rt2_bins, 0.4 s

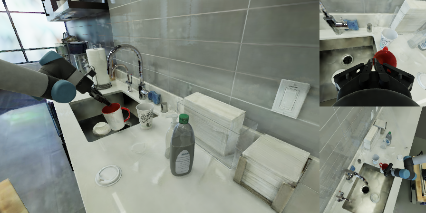R 567 73 141, 52 -36 -78, -48 -88 8, 5. Camera 163 -550 461, 72 53 -45, 59 -81 -2

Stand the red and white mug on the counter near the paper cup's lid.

0 99 70 121 138 144 103 255
